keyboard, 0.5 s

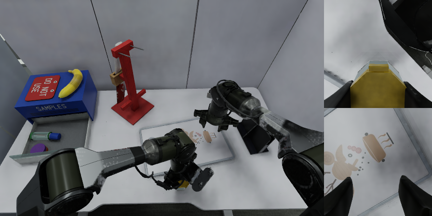R 181 572 368, 6 99 13, 94 -2 -34, 48. L 52 622 191, 6 99 -8, -70 -2 -72, 52. Camera 699, -1 78 63, 100 2 0

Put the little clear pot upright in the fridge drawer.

R> z2 L> a48 r19 w15 q8 x6
